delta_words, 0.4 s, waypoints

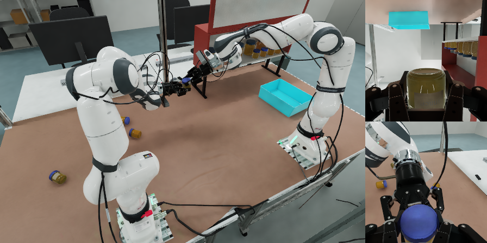R 19 613 995, -84 51 -19, -22 0 98, 56. L 32 653 998, 88 18 43, -44 0 90, 53. Camera 950, 0 69 73, 100 -1 0

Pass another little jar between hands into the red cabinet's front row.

R left 1 down 1 away 1 tipaway 0 close 41 L left 2 down 1 away 2 tipaway 0 open 35
